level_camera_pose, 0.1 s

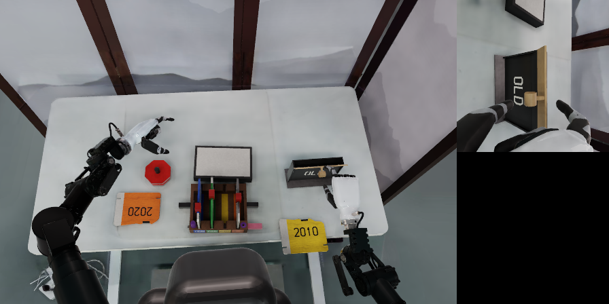R 318 1103 440, -39 66 64, -5 -71 70, 53, tips -33 120 188, -38 187 193, -34 130 137, -57 132 135, -75 133 133. L -167 1083 569, 87 50 -4, 16 -19 97, 92, tips 55 103 187, 57 208 184, 48 129 136, 70 131 131, 89 132 128. Camera 1275, 2 90 43, 100 -2 0
R579776360461566564495429570053t500500500i500500500m500500500r500500500l500500500 L458771392587550496516481597092t500500500i500500500m500500500r500500500l500500500

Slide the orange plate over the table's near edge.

R580776360461566564495429570053 L450781383567573486533487594092
